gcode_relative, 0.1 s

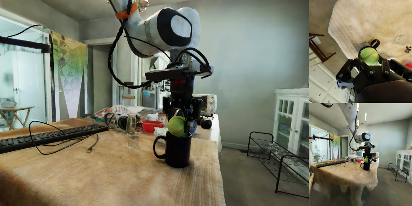R 594 -44 116, -3 0 -100, 4 100 0, 65. Camera 244 -309 233, 67 74 -9, 74 -67 4

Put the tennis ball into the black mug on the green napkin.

G91 G1 X-0.3 Y0.4 Z0.3 A0.0 B0.2 C0.1 S88.0
